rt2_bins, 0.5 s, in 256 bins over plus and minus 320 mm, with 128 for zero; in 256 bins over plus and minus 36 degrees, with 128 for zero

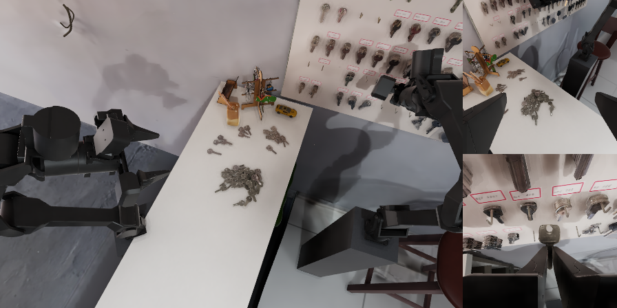R 342 -430 240, 57 -29 -76, -46 -89 -1, 4. L 66 213 403, 33 -80 -51, -92 -38 1, 86. Camera -178 49 883, 46 3 -89, 3 -100 -2

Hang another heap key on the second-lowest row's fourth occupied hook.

0 124 119 131 125 126 120 255 128 128 128 128 128 128 0
